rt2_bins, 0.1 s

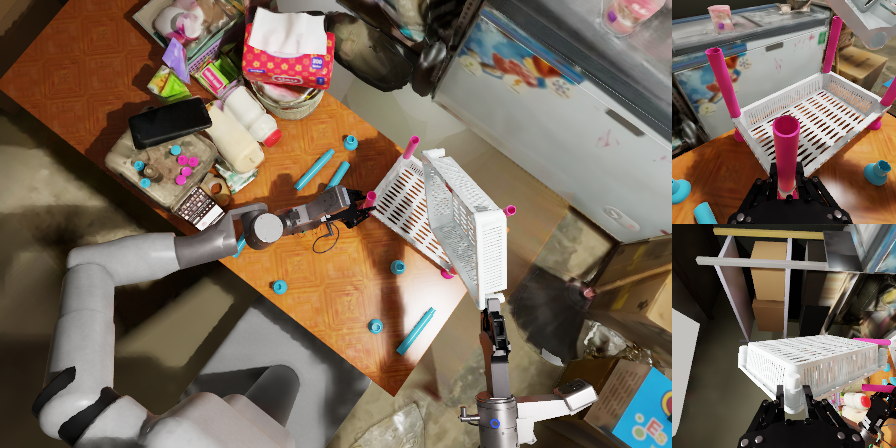R 472 -171 405, 76 65 6, 7 0 -100, 21. L 546 95 99, 74 -54 -41, -58 -81 1, 19. Camera 346 38 1150, 11 8 -99, 60 -80 0

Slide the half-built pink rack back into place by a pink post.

0 128 128 128 128 128 128 255 129 128 128 130 128 127 209
